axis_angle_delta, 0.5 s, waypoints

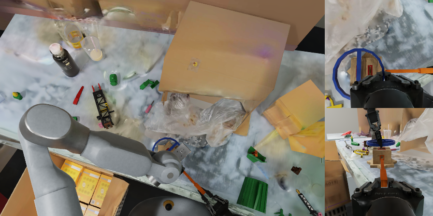R 187 -126 39, 73 63 -25, 65 -76 -2, 16. L 297 -29 96, 17 -19 -97, -76 -65 -1, 6. Camera 151 36 1158, 34 -1 -94, -4 -100 0

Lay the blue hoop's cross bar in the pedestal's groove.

right rotation: 0.00 -0.30 0.95 0.1; gripper: 0.0
left position: -0.3 -0.8 -0.9; rotation: 0.16 0.89 -0.42 0.9; gripper: 0.0
